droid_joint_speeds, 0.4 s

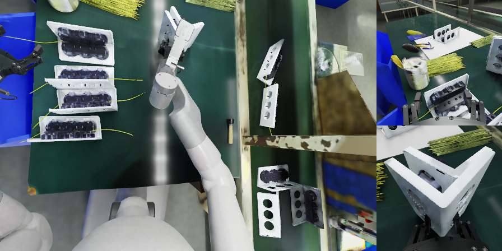R joints 41 4 -47 -76 62 29 -63, 635 -46 92, 83 -12 -54, -14 -99 1, 37. L joints 3 13 -30 -126 0 49 -48, 466 312 229, 93 -26 -25, -28 -96 -3, 70. Camera 297 37 701, 9 -28 -96, 13 -95 29

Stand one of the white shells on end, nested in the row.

[-0.13, 0.03, 0.04, -0.42, 0.08, 0.15, -0.31, 0.28, 0.00, 0.00, 0.00, 0.00, 0.00, 0.00, 0.00, 0.00]
